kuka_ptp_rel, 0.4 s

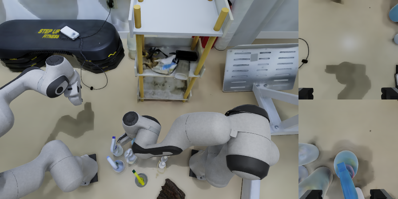R joints -10 -6 3 -147 1 140 79, 158 40 216, 0 -1 -100, 57 -82 1, 53. L joints 28 -40 43 -147 28 112 96, 381 350 342, 0 0 -100, -98 -21 0, 78. Camera -85 -22 1148, 45 -3 -89, -4 -100 1

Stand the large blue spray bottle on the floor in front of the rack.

R: PTP_REL {A1 -0.02, A2 4.46, A3 0.05, A4 -1.05, A5 -0.81, A6 5.75, A7 0.11}
R: GRIP(42.4)
L: GRIP(78.0)
